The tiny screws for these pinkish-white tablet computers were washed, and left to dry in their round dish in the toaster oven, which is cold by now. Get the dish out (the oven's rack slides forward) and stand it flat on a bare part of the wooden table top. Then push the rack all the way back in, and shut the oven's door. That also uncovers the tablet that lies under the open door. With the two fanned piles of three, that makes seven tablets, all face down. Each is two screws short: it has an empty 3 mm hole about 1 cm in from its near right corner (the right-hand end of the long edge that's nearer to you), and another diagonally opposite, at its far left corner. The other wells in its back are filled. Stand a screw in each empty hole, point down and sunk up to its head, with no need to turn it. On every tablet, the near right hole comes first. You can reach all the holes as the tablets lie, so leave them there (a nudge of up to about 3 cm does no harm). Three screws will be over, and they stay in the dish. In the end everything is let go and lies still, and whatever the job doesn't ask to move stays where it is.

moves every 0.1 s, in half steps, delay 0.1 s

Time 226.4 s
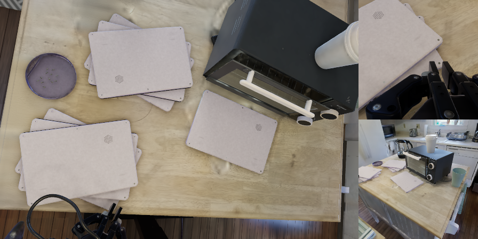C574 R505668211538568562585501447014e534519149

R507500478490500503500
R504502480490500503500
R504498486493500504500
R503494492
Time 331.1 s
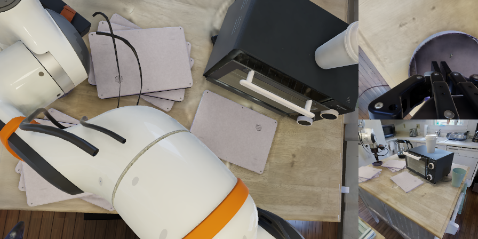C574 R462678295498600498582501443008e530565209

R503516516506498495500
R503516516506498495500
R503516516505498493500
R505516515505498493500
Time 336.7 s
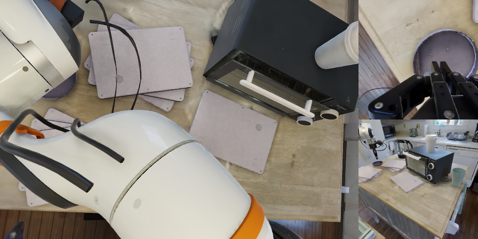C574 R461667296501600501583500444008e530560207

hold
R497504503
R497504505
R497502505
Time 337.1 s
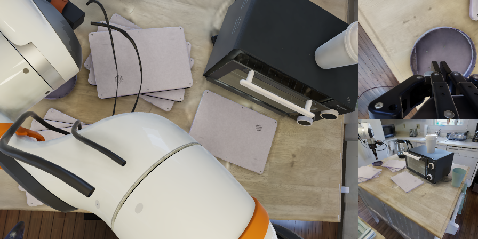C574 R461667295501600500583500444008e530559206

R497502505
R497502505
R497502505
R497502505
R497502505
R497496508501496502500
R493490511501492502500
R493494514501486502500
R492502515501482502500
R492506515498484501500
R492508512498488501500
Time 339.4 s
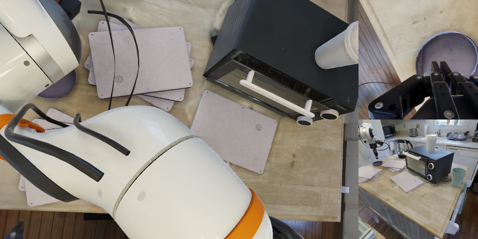C574 R460667298499600500588501453008e530562208

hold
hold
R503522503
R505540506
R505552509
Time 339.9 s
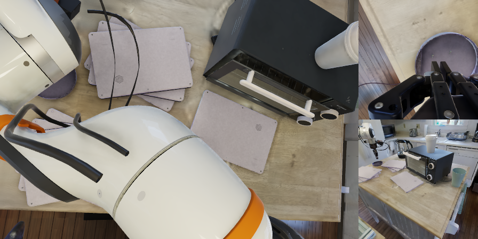C574 R461668298500600500588500453008e530563208

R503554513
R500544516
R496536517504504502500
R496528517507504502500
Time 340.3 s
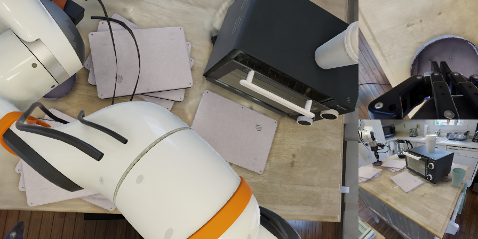C574 R462675297501600498588498453008e530566210

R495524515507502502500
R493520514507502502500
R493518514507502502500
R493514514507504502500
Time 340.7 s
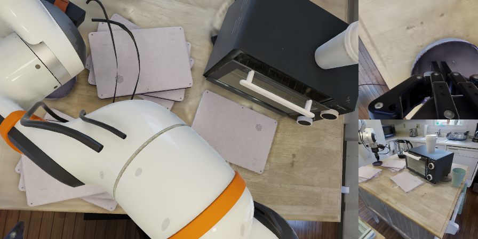C574 R462678297501600498588499453008e530568210

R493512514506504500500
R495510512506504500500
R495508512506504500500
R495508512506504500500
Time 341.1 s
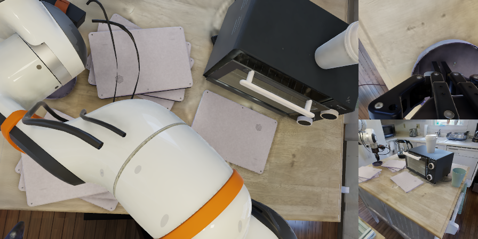C574 R462680298500600498588499453008e530569211

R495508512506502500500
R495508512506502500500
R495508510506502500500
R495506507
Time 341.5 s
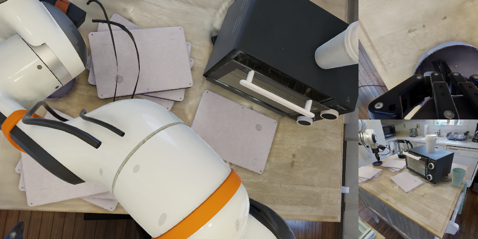C574 R462680299500600499588500453008e529569211

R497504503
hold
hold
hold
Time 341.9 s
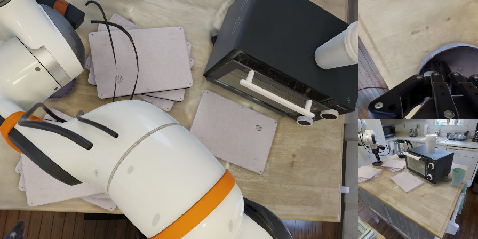C574 R461681299500600501588500452008e528570211

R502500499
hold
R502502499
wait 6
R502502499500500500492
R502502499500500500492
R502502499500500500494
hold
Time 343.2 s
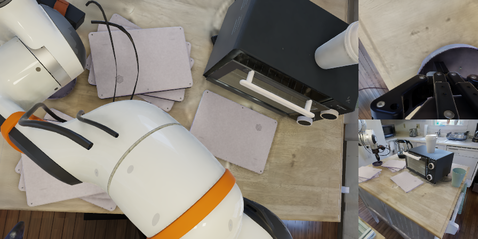C574 R461681299500600501588500452002e528570211

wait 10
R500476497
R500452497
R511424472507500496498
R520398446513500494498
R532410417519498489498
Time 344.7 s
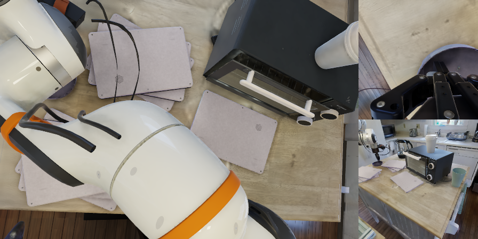C574 R461680300500600502588501452002e529569210

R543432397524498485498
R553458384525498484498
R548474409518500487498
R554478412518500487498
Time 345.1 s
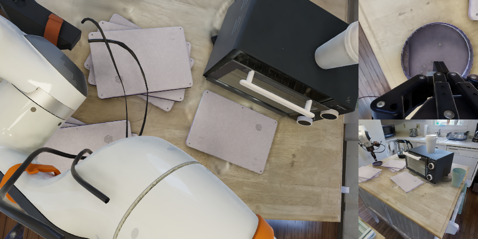C574 R463671290504599513588503453002e532553203

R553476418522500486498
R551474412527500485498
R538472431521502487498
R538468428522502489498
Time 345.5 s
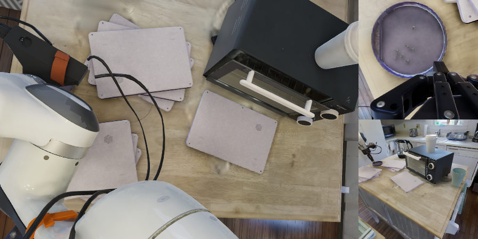C574 R469672278509597522589502454002e533543195

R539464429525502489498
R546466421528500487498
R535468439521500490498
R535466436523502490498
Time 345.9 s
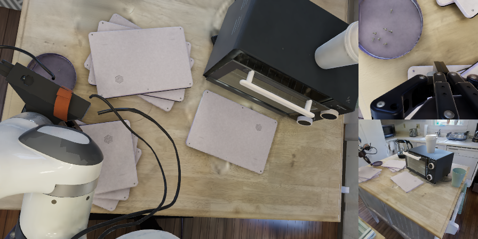C574 R474672267515594532589501455002e531536187

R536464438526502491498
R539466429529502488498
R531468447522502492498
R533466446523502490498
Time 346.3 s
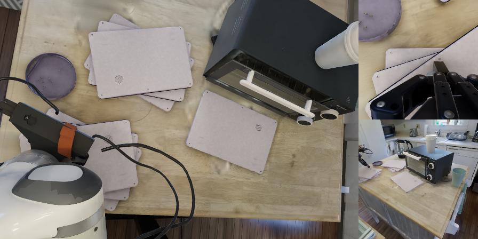C574 R479673254519589542590501456002e530531178

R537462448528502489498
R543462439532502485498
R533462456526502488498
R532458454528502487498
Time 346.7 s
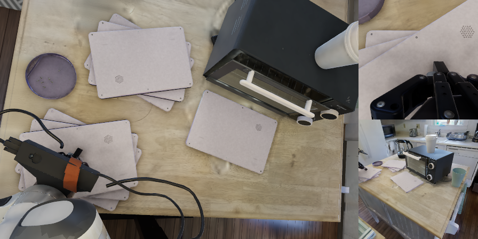C574 R483673243522584550590501457002e530528172

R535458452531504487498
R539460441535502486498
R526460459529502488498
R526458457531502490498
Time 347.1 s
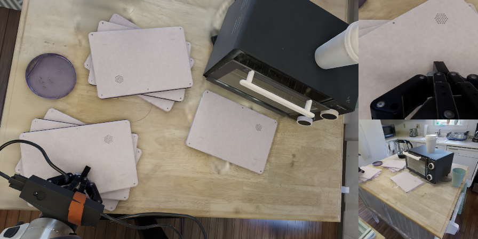C574 R488673232527577558590500457002e529525166

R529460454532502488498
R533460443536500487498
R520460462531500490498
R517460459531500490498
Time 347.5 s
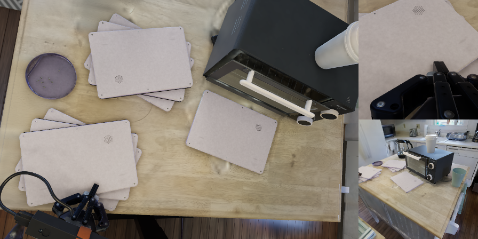C574 R493673223531570564590499457002e528524161

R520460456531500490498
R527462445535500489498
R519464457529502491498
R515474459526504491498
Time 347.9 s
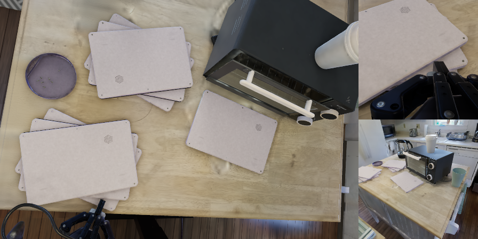C574 R497671212533559574591500459002e525524157

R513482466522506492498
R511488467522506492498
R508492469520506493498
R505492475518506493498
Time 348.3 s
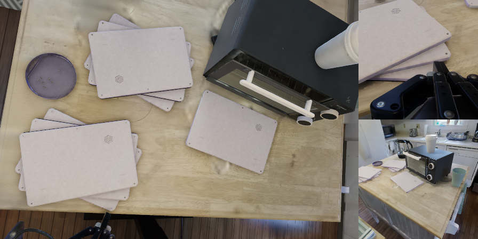C574 R501671206534552579592500460002e521525155

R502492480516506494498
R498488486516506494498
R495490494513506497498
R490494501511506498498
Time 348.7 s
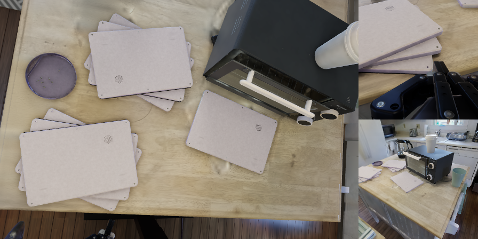C574 R503673202535548580592499460002e517527156

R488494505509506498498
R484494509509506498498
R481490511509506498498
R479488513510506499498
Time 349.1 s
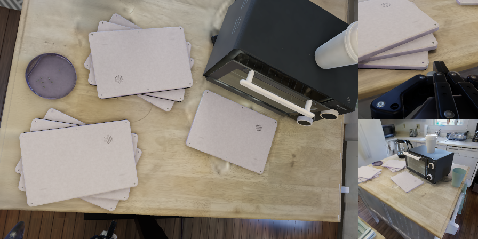C574 R504675200536547580592499460002e515529157

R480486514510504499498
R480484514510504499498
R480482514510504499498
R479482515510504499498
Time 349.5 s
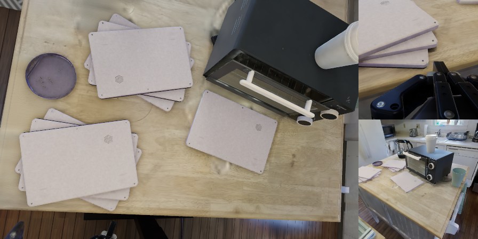C574 R504675200536547580591499459002e514529158

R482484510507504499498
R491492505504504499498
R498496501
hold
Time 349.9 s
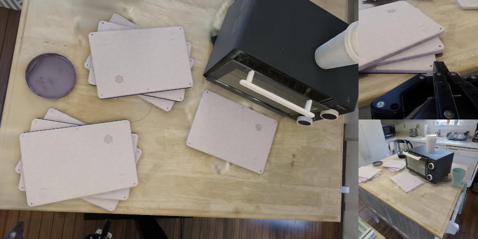C574 R501673202537544582591501458002e513530158

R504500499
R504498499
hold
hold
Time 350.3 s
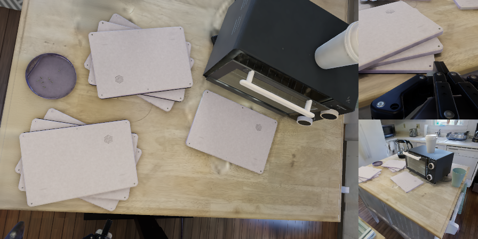C574 R501673202538544582591501458002e512530158

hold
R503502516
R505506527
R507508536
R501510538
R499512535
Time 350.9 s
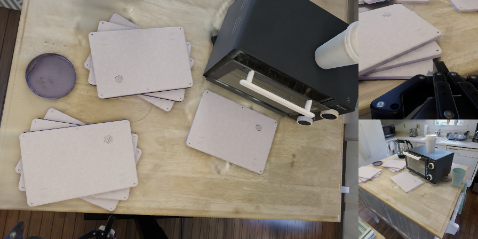C574 R503673204540543581590501456002e513530159

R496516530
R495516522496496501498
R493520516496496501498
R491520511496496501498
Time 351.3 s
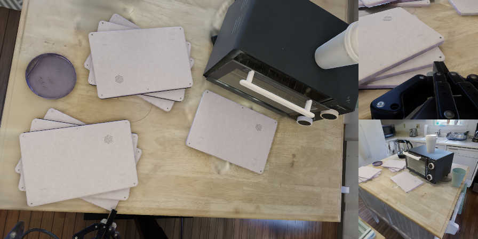C574 R504673208540542582590501456002e513531160

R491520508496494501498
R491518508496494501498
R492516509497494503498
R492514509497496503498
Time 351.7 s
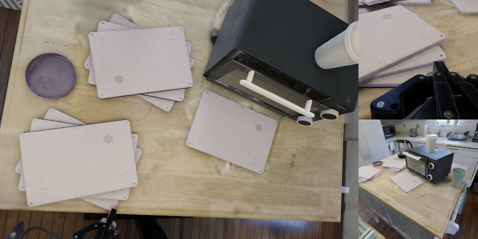C574 R504674208540542582590500456002e512531161

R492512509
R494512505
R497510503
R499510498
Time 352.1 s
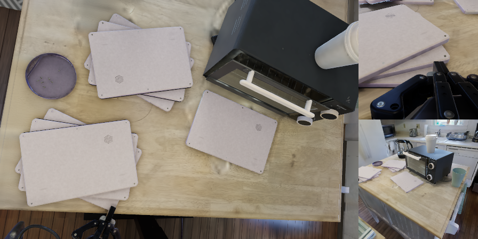C574 R503675209539542582591500458002e512532162

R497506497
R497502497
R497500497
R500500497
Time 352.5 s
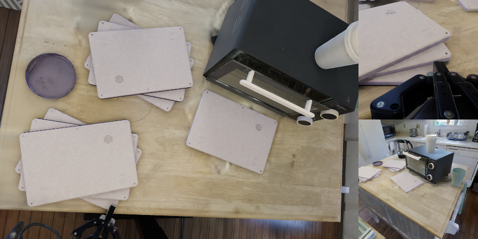C574 R503676209538543582591500458002e512532163

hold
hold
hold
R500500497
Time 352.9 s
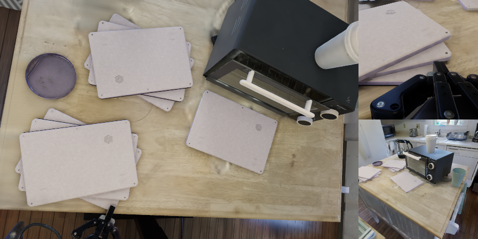C574 R503676209538544581590500457002e512532163

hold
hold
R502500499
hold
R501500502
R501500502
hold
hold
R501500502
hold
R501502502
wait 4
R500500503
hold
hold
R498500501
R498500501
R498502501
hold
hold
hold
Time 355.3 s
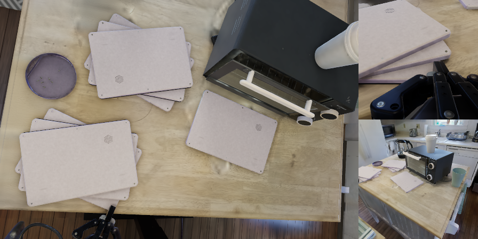C574 R503677209538544582591500458002e511533164

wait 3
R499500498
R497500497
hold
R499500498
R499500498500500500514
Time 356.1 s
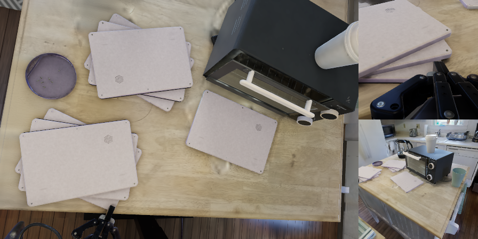C574 R503678209538543582591500458002e510533164

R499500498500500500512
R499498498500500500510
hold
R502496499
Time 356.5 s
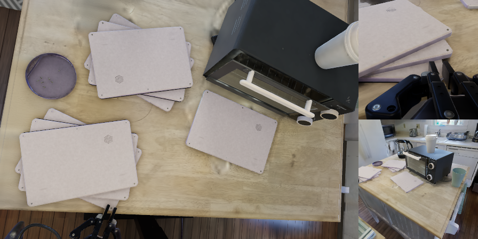C574 R502678209538543582591500458014e511533163

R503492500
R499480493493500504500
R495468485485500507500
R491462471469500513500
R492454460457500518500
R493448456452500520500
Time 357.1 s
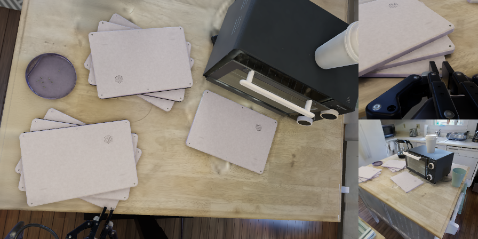C574 R500677207536551578591501458014e515530161

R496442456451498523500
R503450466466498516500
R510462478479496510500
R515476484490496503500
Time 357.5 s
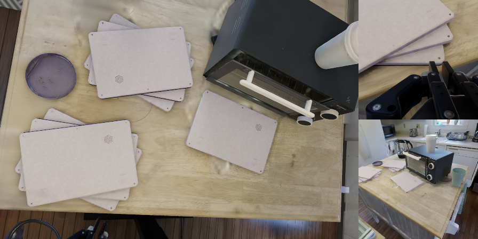C574 R497672202531569566590501457014e529521151

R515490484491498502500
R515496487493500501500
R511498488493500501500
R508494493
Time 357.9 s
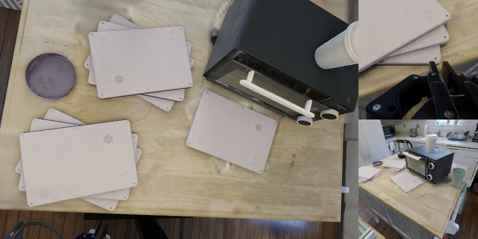C574 R498671201530571564590501457014e533520147

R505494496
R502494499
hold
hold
